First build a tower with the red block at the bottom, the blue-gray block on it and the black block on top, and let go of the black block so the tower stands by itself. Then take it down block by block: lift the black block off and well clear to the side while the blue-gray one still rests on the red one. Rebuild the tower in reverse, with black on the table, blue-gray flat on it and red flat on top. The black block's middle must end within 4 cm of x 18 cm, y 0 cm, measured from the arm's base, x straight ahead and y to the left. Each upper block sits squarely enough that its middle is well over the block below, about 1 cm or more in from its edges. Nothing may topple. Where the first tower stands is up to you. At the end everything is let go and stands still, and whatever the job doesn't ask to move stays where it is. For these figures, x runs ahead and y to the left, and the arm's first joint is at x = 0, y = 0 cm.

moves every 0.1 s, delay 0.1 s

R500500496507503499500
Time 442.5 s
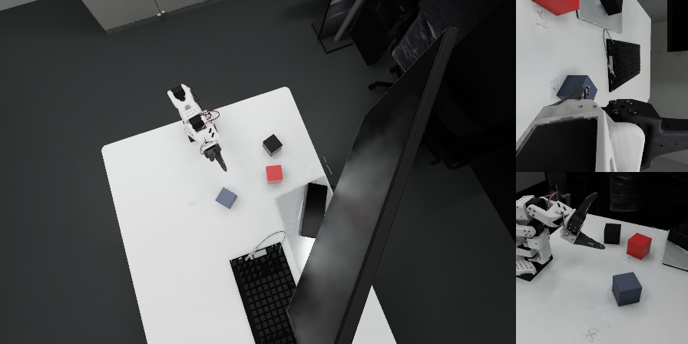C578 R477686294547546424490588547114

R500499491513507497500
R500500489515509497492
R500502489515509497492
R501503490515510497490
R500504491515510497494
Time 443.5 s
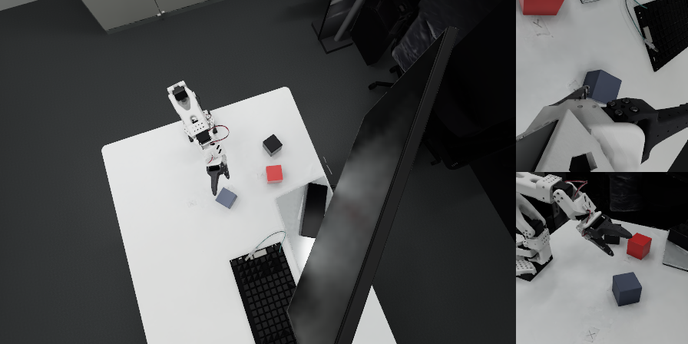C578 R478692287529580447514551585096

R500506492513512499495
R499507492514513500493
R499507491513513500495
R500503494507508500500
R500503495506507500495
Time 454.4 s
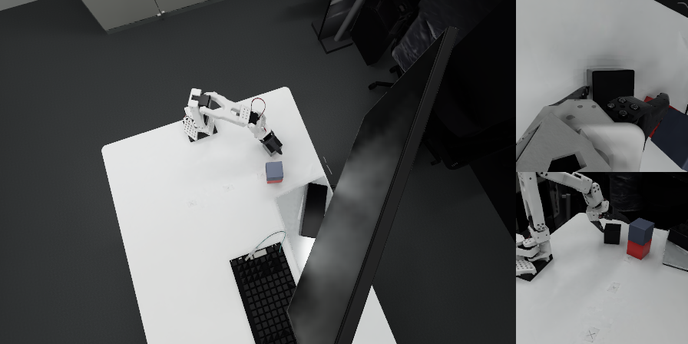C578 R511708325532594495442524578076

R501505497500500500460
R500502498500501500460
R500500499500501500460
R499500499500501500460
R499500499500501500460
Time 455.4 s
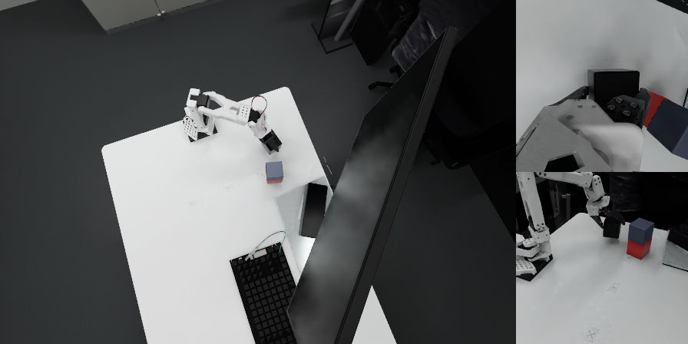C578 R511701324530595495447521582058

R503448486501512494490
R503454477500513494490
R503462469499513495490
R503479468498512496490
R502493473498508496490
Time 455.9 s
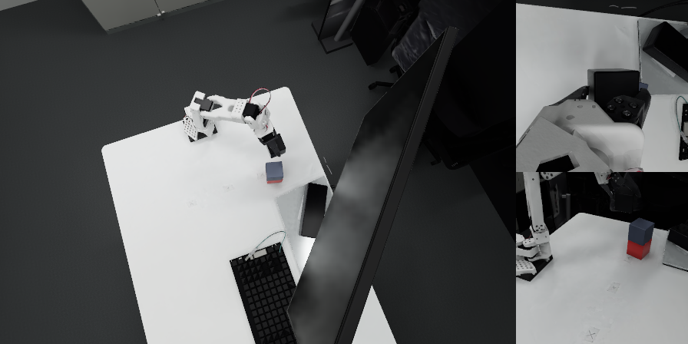C578 R513678313537592487470525592058

R500500478498506499490
R501497482498505498490
R501496489498503498490
R499500492499502499490
R499502492500502500490
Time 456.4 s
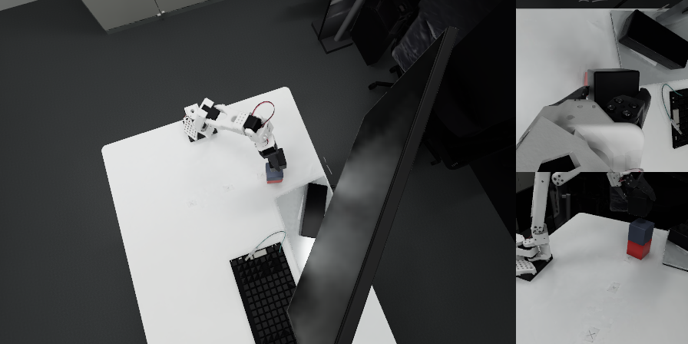C578 R514678304537591482480527594058

R499503493500502501490
R500501494500502500490
R500501494
R500501494500502500490
R500501494
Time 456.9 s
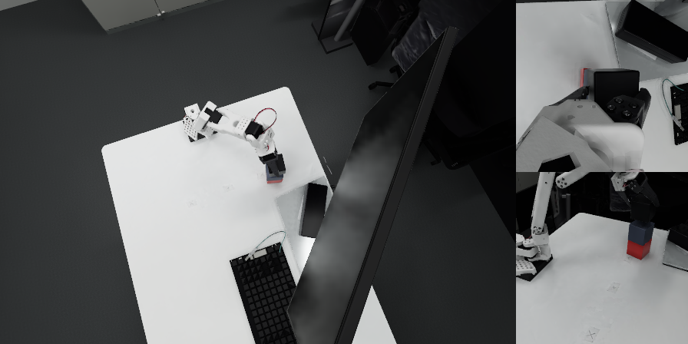C578 R513681300534592481483526595058

R500499496
R500497499
R499497499
R499497500
R499497500
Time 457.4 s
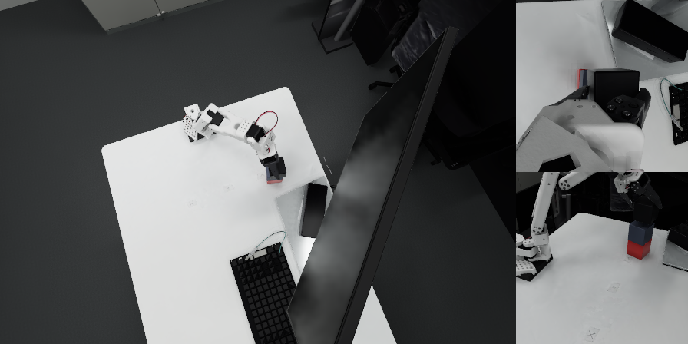C578 R514681299534592481484526595058

R499497500
R499498500
hold
R500498500
hold
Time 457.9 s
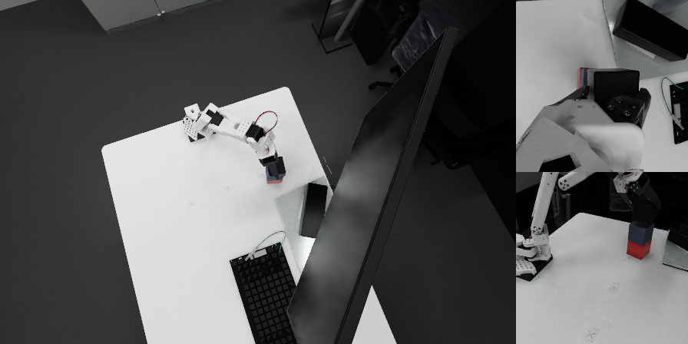C578 R513681299533592481483526595058

hold
hold
hold
R499505502502501502490
R498511503504501505490
R498510502503500504490
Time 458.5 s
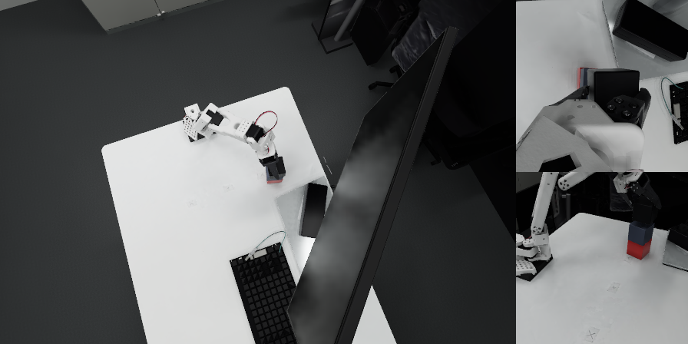C578 R513682299533593481483525595058

R499508502502500503490
R500506502502500502514
R501502501501500501514
R500501503501500501519
R500500505501500500510
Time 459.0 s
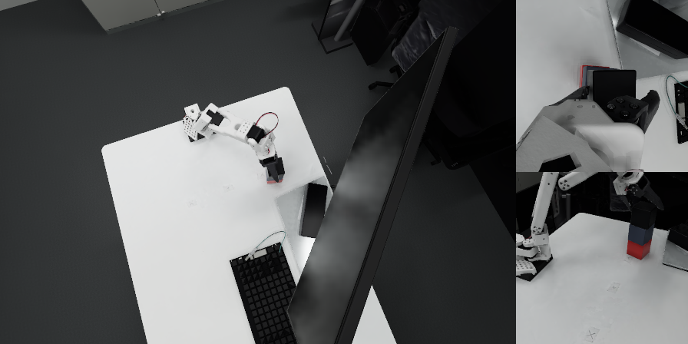C578 R513683299531594482483524596070

R500493504500501497505
R500484503498502493500
R501480503497502491500
R502480502496502491500
R502490502498501495500
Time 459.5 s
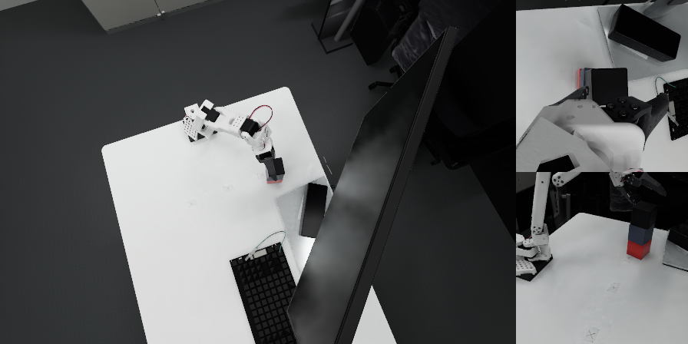C578 R512676300539589478488529595077

R501498502
R501502502
R502503502
R502503501
R501503501
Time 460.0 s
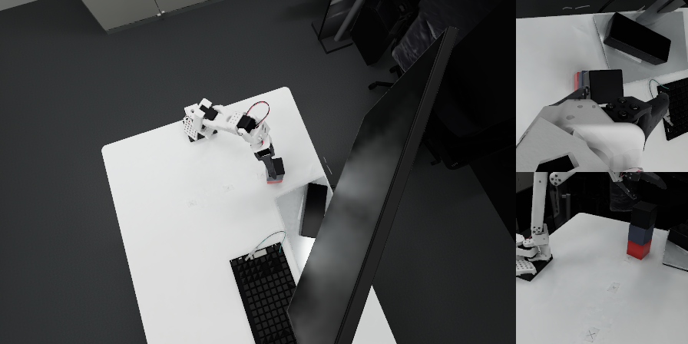C578 R512673300542587476489531594077

R501502501
R501502501
hold
hold
hold
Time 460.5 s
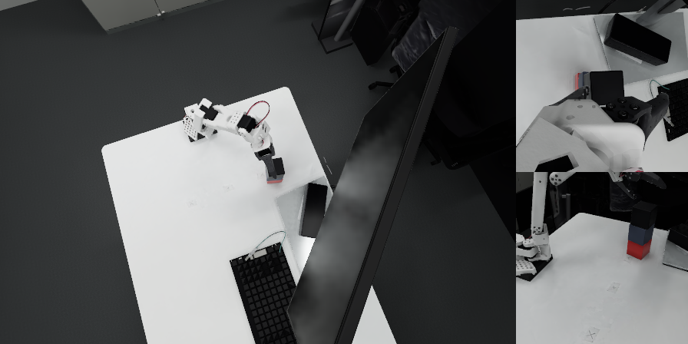C578 R513673301543587476489531594077

hold
R499511499502500505500
R498523498505500510500
R499526497505500511500
R499523497504499509500
R499516496503500506492
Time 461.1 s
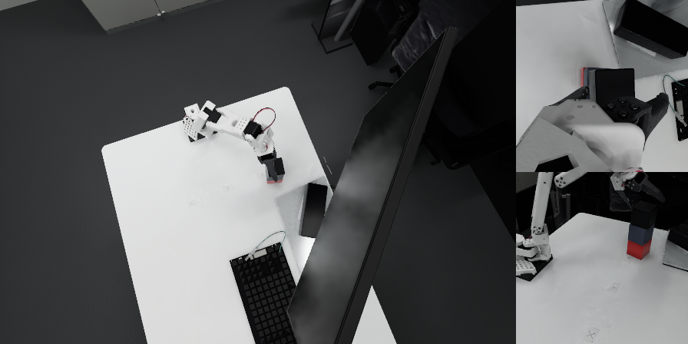C578 R513681301533593482486524596077

R500510495501500503492
R500506495500500502460
R500501497500499500460
R499500498500500500460
R499501499500500501460
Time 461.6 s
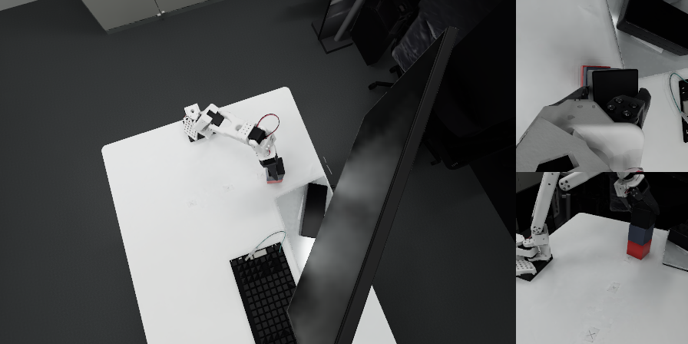C578 R513685299529594483486522597057

R498501499500500501460
R498501499500500501460
R499490499498501496490
R499479499496503492490
R494479499497504493490
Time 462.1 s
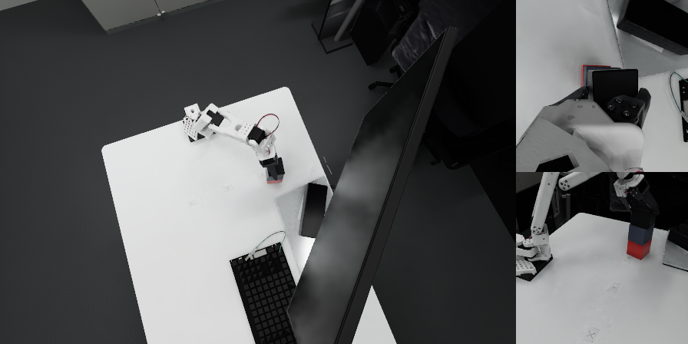C578 R513684299530594483486522597057

R490482499498505495490
R478492497501508500490
R467498498504510505490
R471499498503509504490
R474504498501509500490
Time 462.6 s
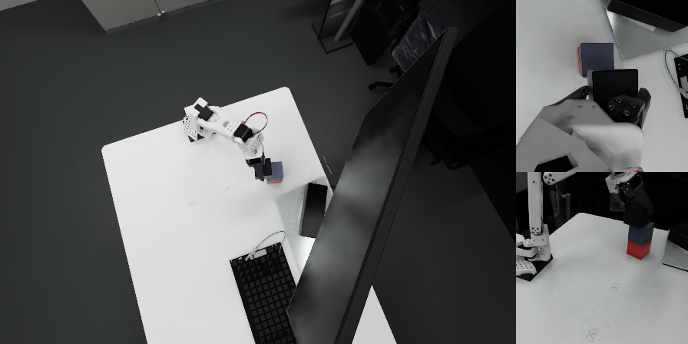C578 R503680298527594481497521598057

R470510498500510499490
R468512498499511499490
R482505498498507498490
R484507498498507498490
R478514497498509498490
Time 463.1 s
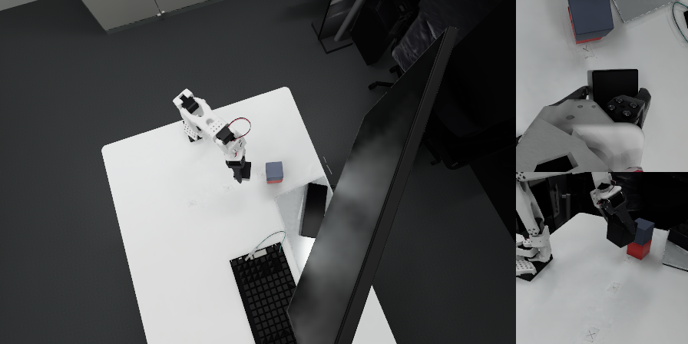C578 R489686297521595479512519598058

R472519497499511500490
R484510498498506499490
R487512498498506499490
R485517497497508498490
R484518498499508499490
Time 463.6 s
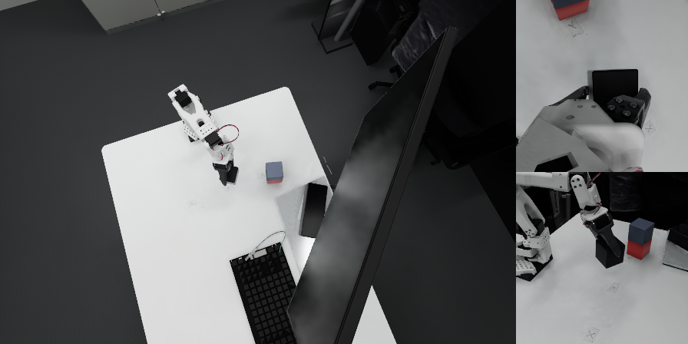C578 R478696297518595476527519594058

R488512497498506499490
R493507498498503499490
R496506498497503499490
R496506497497503498490
R496505498498503499490
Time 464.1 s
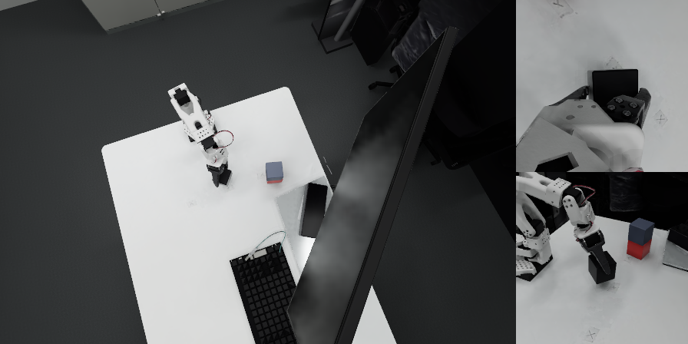C578 R473703297515595474535519592058

R497503498498502499490
R498504498498502499490
R498504497498503499490
R498504497498503499490
R498504498
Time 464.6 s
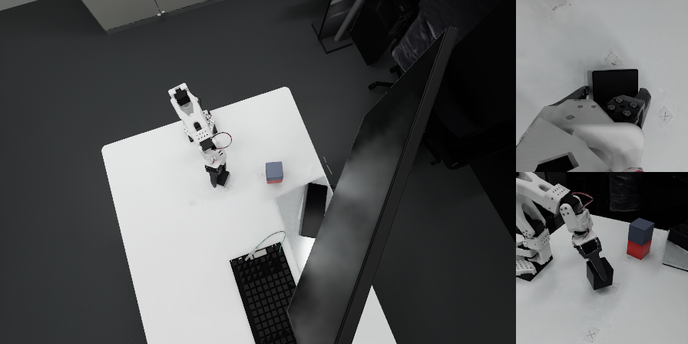C578 R471705296515595472539520590058

R499502499
hold
R500498498
R500498498
hold
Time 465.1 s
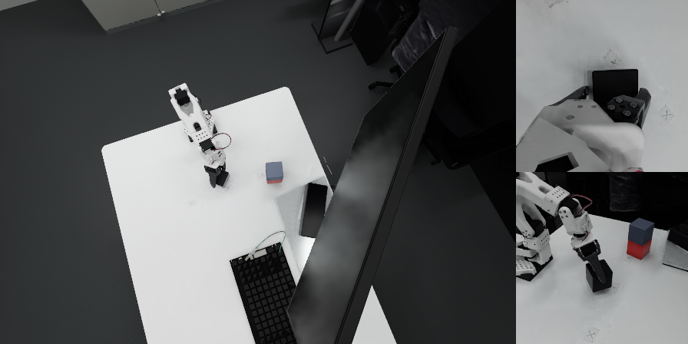C578 R471707296515595472540520589058

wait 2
R501505500
R501510500498500499490
R500510502
R499506502
R500503502501500500514
